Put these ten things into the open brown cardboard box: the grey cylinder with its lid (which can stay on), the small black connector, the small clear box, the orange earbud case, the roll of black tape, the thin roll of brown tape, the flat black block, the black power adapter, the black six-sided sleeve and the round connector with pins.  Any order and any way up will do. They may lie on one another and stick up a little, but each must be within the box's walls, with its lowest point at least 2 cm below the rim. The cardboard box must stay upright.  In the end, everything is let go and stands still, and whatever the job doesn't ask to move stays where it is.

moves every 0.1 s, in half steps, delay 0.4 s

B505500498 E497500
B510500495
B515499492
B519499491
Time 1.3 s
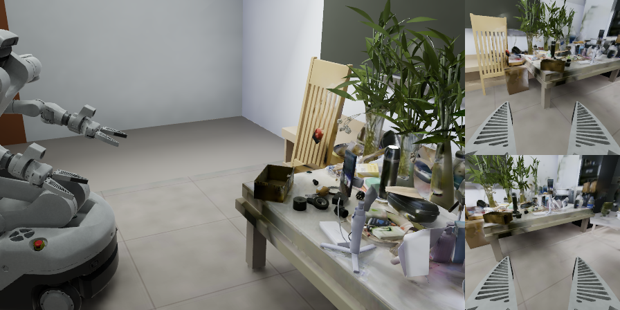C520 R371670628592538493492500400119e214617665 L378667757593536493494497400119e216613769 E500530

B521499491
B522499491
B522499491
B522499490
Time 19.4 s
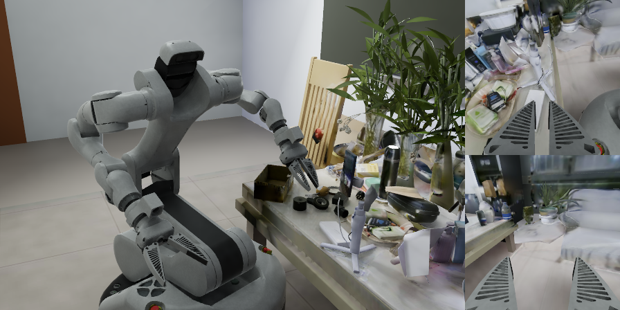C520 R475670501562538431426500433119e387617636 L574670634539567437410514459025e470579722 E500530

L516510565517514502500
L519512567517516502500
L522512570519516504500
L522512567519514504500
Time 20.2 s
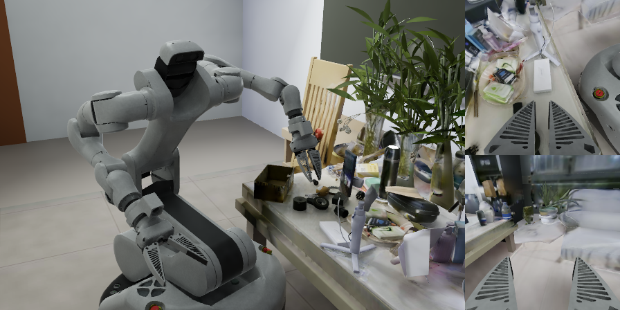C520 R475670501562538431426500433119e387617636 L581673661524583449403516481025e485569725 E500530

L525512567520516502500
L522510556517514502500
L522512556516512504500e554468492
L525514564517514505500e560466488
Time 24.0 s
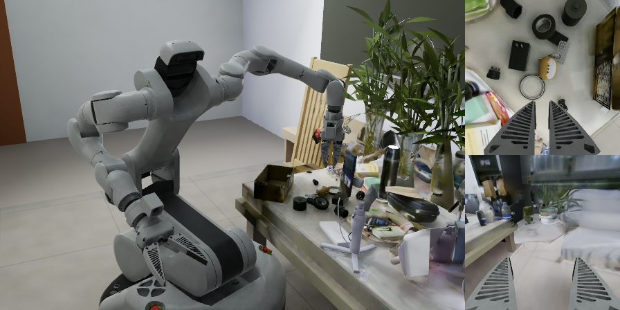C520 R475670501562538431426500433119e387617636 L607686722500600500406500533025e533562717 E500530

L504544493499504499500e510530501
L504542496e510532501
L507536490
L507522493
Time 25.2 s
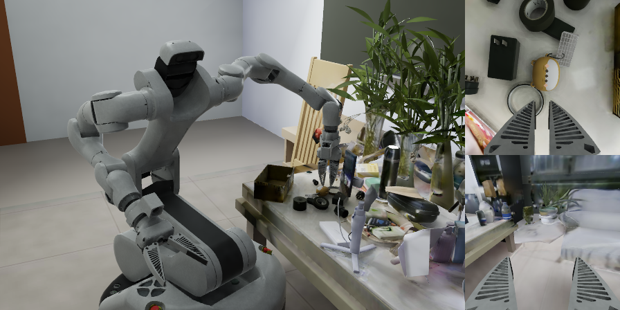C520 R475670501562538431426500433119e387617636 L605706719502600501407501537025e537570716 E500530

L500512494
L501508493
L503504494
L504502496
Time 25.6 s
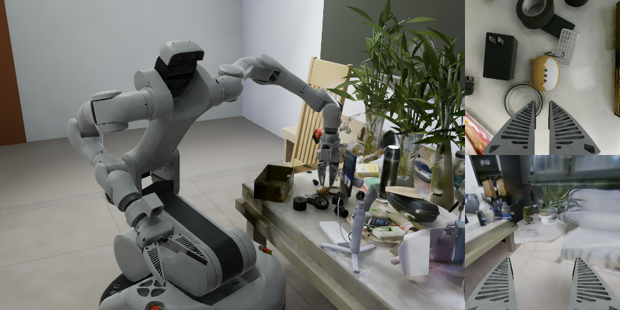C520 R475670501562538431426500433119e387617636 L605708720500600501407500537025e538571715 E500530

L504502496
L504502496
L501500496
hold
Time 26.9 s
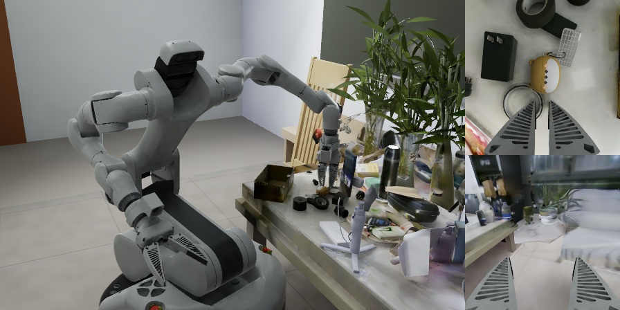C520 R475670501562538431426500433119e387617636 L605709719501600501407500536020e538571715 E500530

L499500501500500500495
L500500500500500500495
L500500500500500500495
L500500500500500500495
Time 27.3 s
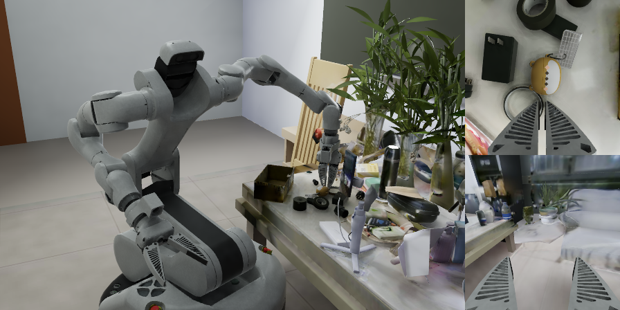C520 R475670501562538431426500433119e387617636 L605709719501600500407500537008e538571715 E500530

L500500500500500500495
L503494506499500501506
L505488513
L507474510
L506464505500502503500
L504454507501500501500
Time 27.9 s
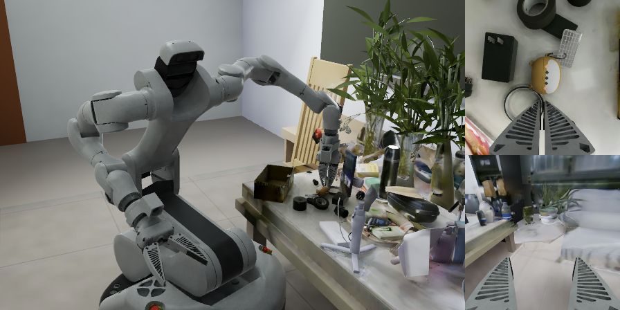C520 R475670501562538431426500433119e387617636 L605709720500600500407500536006e538571715 E500530

L507450507
L502470507
L497492506
L496500502
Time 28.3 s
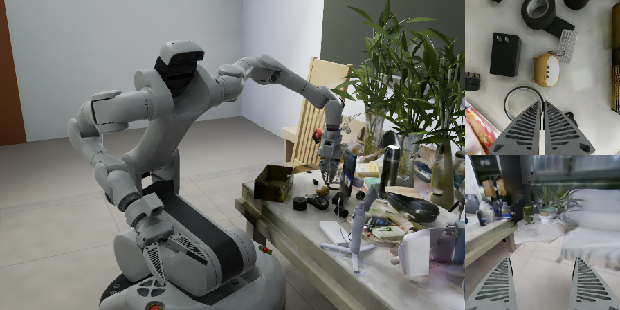C520 R475670501562538431426500433119e387617636 L607702721500600500407500537006e538570715 E500530

hold
hold
hold
hold
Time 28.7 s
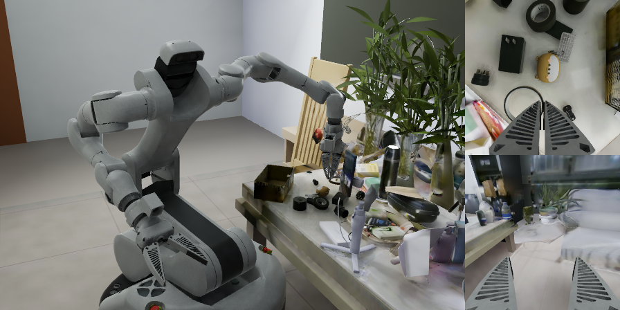C520 R475670501562538431426500433119e387617636 L607698722500600501407500537006e536568716 E500530

hold
L479466502500486500500
L456434503499470501500
L442438512501460501500
L440458518503460500500
L440472515501460499500
L438478514501460499500
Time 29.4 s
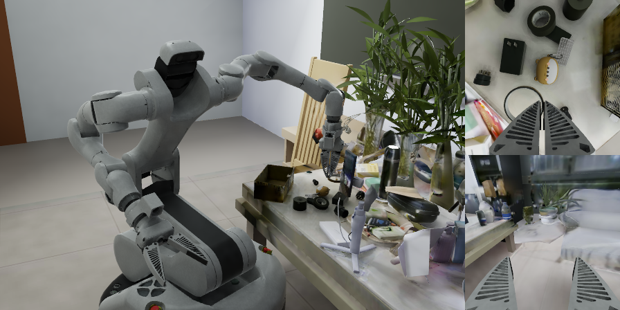C520 R475670501562538431426500433119e387617636 L602690721499600500403499525006e530564718 E500530

L441482513501460499500
L442486512501460499500
L442490512501460499500
L441492511501460499500
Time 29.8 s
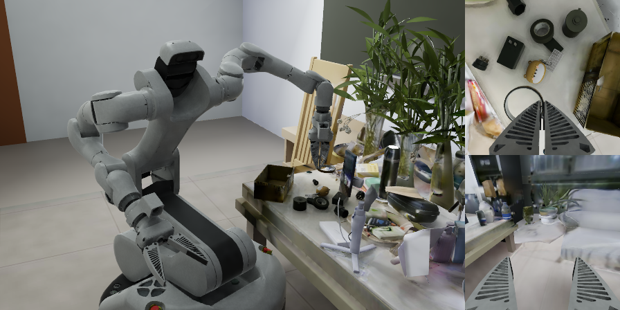C520 R475670501562538431426500433119e387617636 L592685722499600500400499501006e518558722 E500530

L441494511501460499500
L441494511501460499500
L441496508501460499500
L442498506500460500500
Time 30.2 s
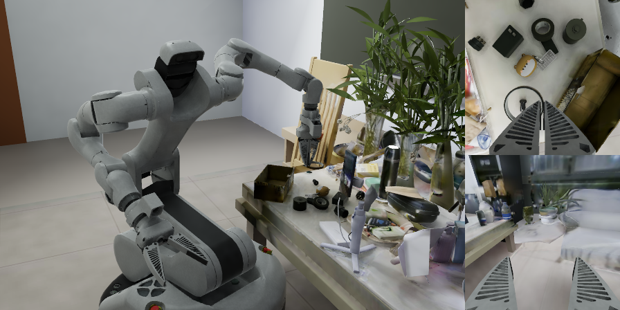C520 R475670501562538431426500433119e387617636 L580683724500600500404500473006e507555723 E500530

L441500505500460500500
L439502504501460499500
L438502502501460499500
L438500502499460499500
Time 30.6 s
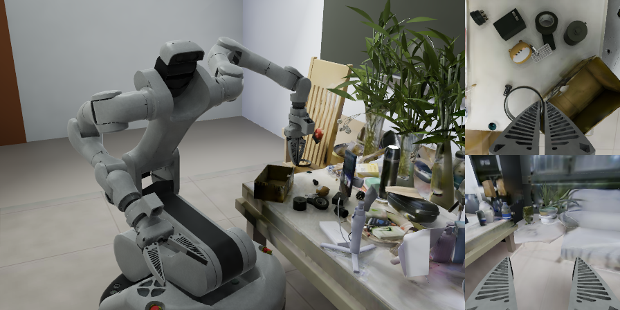C520 R475670501562538431426500433119e387617636 L567682725499600501415500448006e496554723 E500530

L445500503500464497500
L452502505500468497500
L469514504500480497500
L485524505500488497500
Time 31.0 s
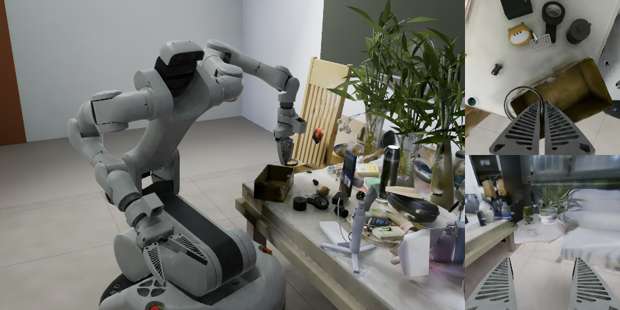C520 R475670501562538431426500433119e387617636 L555682725499600500432500427006e485556722 E500530

L493530502
L499530501e507504504
L502530504e514500505
L503530503
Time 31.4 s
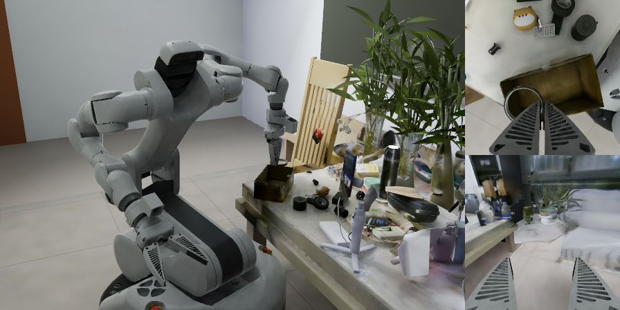C520 R475670501562538431426500433119e387617636 L547685725500600500444500417006e477560721 E500530

L504530501
L508530500
L509530505
L509532508e516508507
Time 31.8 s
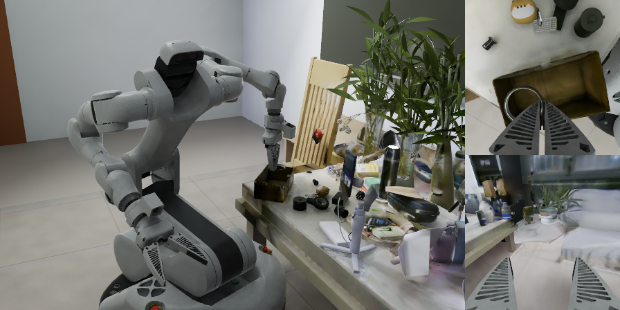C520 R475670501562538431426500433119e387617636 L546691726500600500445500416006e478562722 E500530

L509532508e516506507
L503530506
L503528506
L506524505
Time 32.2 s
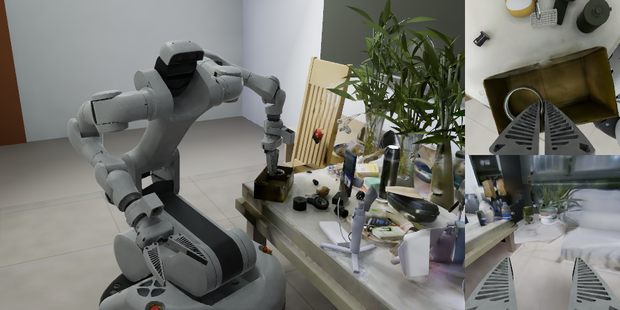C520 R475670501562538431426500433119e387617636 L546697726501600500446500416006e479565723 E500530

L507520507
L507512507
L507510507e511498502
L506510505e513496504
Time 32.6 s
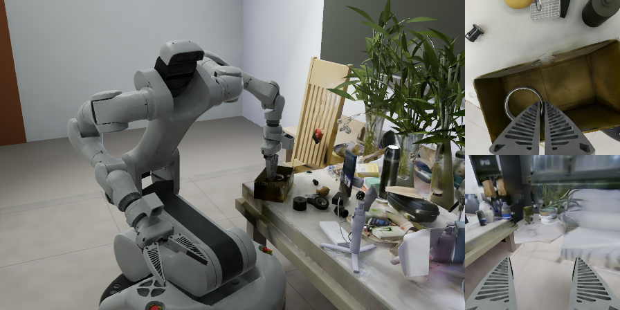C520 R475670501562538431426500433119e387617636 L545703726500600500446500416006e481566724 E500530

L500510503
L499512504501502501500
L499512504
L502508504
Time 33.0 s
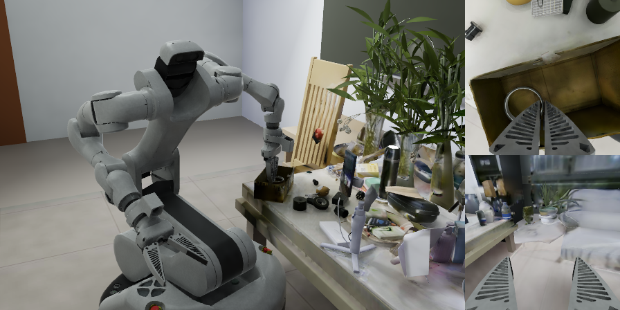C520 R475670501562538431426500433119e387617636 L545705727501600500445500416006e482567725 E500530

L504504504
L507502504
L507502504
L507502504
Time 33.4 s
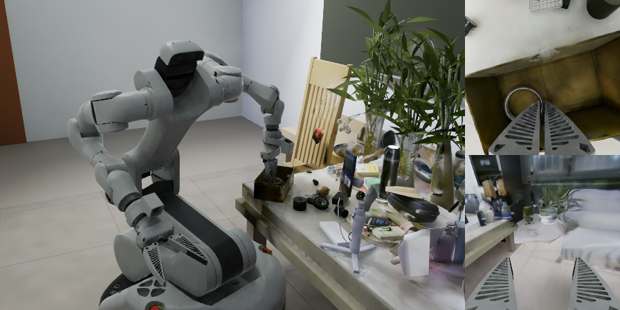C520 R475670501562538431426500433119e387617636 L544707727499600500445500416006e483567725 E500530

L504502504
L503500503
hold
hold
L501498501500500500514
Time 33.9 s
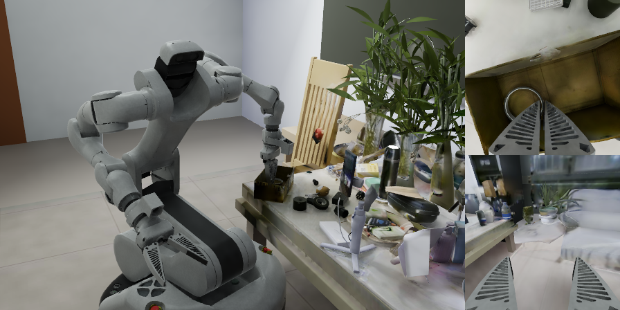C520 R475670501562538431426500433119e387617636 L545707727500600501445500417006e483568725 E500530

L501496501500500500513
L496480499500500503509
L487464496
L484442493
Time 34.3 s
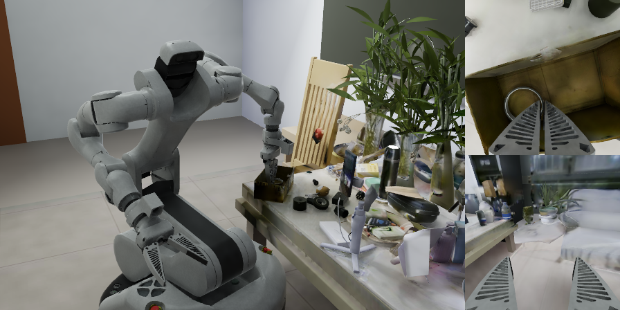C520 R475670501562538431426500433119e387617636 L545707727500600501445500417009e483567725 E500530

L487426491499498504500
L509422476500502503500
L528424458500506500500
L536454446500508497500
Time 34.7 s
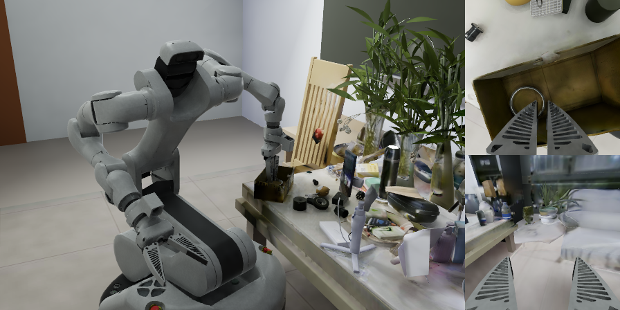C520 R475670501562538431426500433119e387617636 L546700727500600501444501417017e483563724 E500530

L538482445498510496500e528492505
L543492442498510496500e537498507
L545494443500512497500
L542500440499512499500
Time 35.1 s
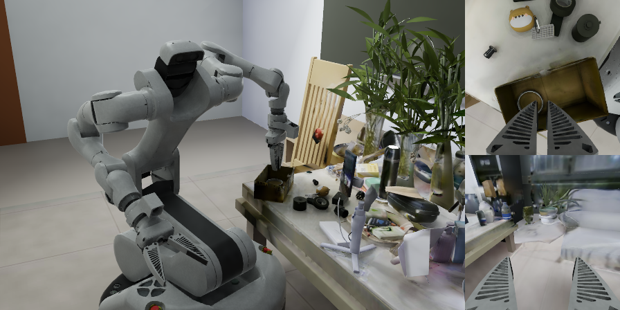C520 R475670501562538431426500433119e387617636 L551686721502600502441502419017e483557722 E500530

L542502440497510497500
L543502439498510496500e554498504
L544502438498512496500e561488499
L538502451501512499500
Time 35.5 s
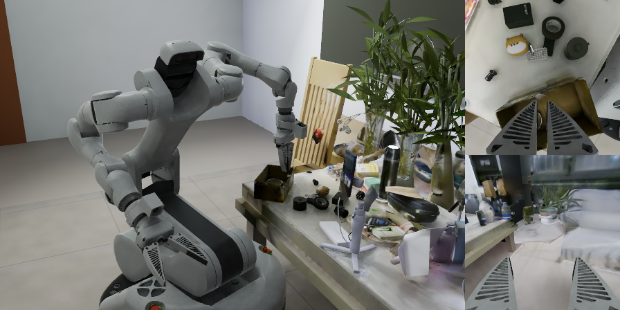C520 R475670501562538431426500433119e387617636 L561685711505600501435504424017e490557723 E500530

L536502449499512499500
L539502443499512499500e559496495
L531500452499508499500e551482490
L531502455500510497500
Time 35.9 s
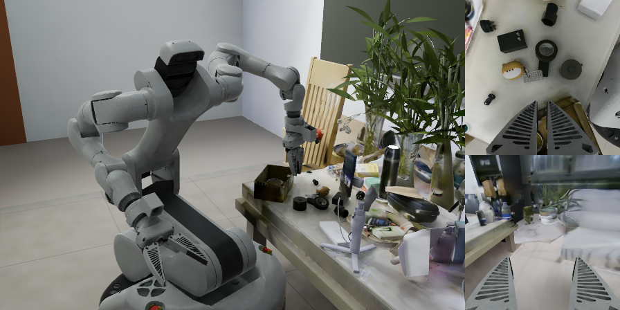C520 R475670501562538431426500433119e387617636 L571685700509600501430507429017e500559724 E500530

L536502449500512497500
L525502458500508500500e546484486
L524502460500508500500e547478481
L531506458501510499500
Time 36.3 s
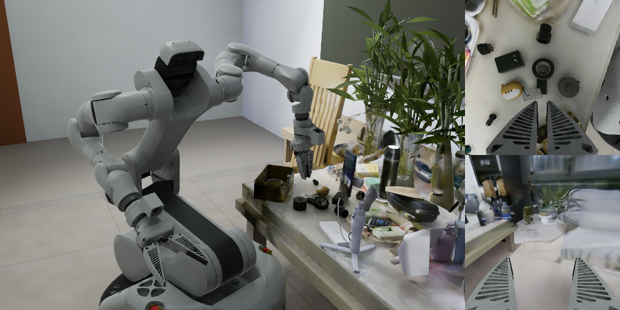C520 R475670501562538431426500433119e387617636 L580685689512599500424509435017e511558723 E500530

L535506448500510497500
L535506448499510499500
L531504452499510499500e549496480
L531506455499508499500e546496477
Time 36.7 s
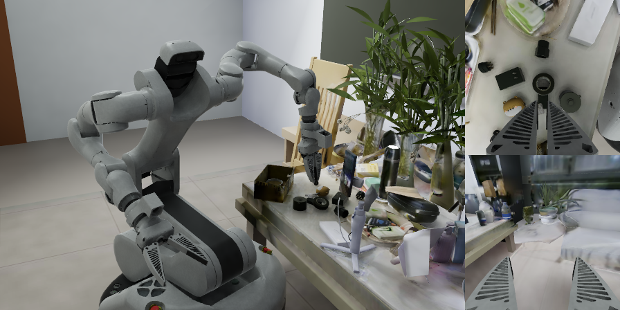C520 R475670501562538431426500433119e387617636 L587685682514599499421511439017e519557721 E500530

L524510460500506500500
L524510460500506500500
L521510462500508500500
L517510467500506500500
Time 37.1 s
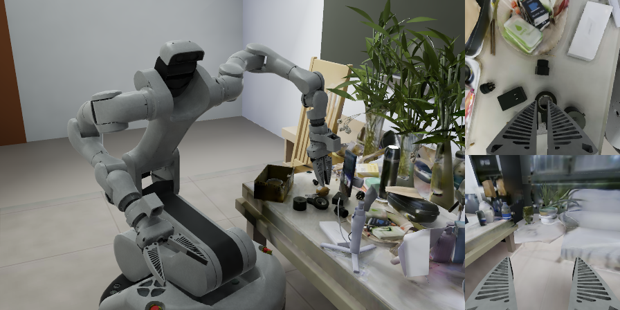C520 R475670501562538431426500433119e387617636 L596686672517598498418513445017e529559717 E500530

L512506481
L509506484
L508508486500502500500
L504508484
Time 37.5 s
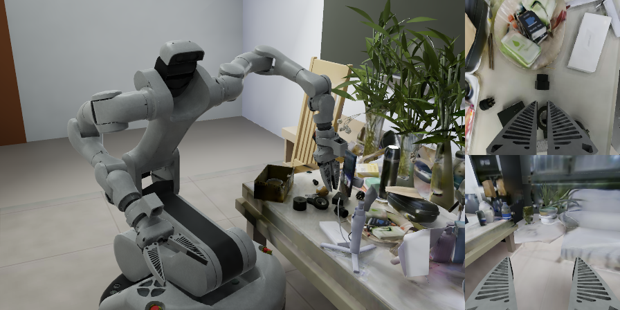C520 R475670501562538431426500433119e387617636 L600687666518598497416514448017e535560715 E500530

L504508487
L503504491
L498508493499502501500
L497510494
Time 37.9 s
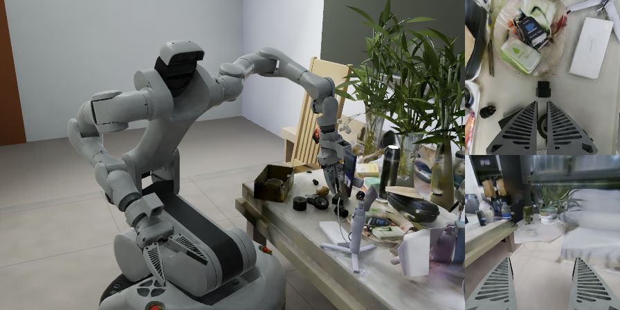C520 R475670501562538431426500433119e387617636 L603688663519598497415515449017e539561713 E500530

L498512496
L499514499501502501500
L500512500
L497506500
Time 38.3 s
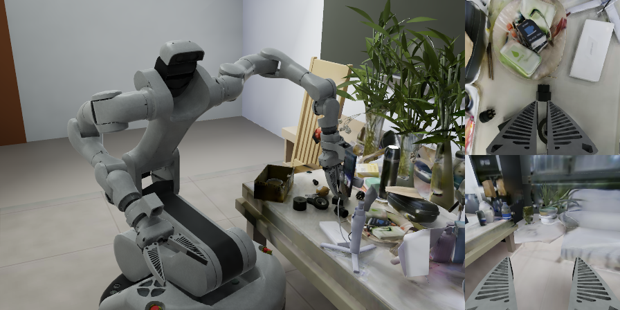C520 R475670501562538431426500433119e387617636 L604690661519598496415515450017e540562712 E500530

L497502500
L496502502
L496502502
L496502502
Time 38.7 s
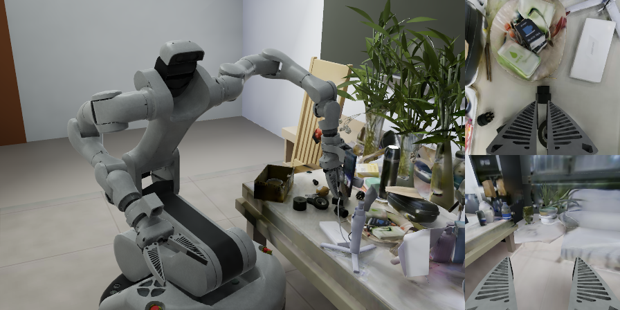C520 R475670501562538431426500433119e387617636 L604691661519598496414515451017e541563711 E500530

L496502502
hold
L504518496500500500540
L511536491499500499540
L514542491499502499526
L513538495499502499508
L506524497e507522498
L506520497e504522501
